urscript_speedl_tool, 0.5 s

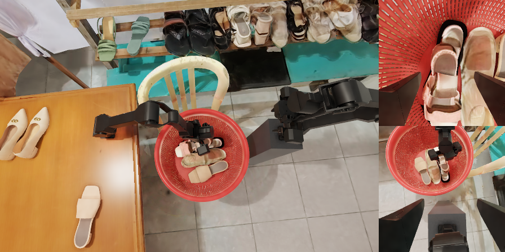R 296 718 222, -41 91 2, 4 0 100, 71. L 57 1119 237, 35 94 3, 31 -8 -95, 73. Camera 921, -1 96 27, 100 1 0

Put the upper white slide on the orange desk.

speedl(in_tool([0.000, 0.000, 0.000, 0.00, 0.00, 0.00]), a=5) # right
rq_move(45) # right
speedl(in_tool([-0.009, -0.001, 0.051, -0.01, 0.04, -0.02]), a=5) # left
rq_move(39) # left
